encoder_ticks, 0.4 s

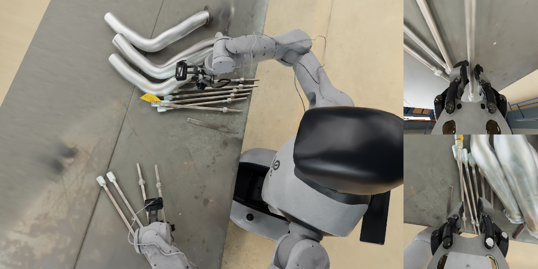R joints 1 -36 24 -98 -11 26 87, 505 -253 173, 39 13 -91, 27 -96 -2, 31. L joints -22 -31 22 -92 -1 -30 -77, 431 344 66, 0 -1 -100, -86 -50 1, 13. Camera 341 166 1086, 7 -23 -97, -94 -33 1
2062,1643,2321,934,1919,2341,3039,31,1802,1701,2295,1007,2033,1704,1176,13

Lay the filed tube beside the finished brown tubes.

2222,1380,2019,1272,2065,2303,3045,30,1862,1657,2309,1108,2064,1705,1243,0
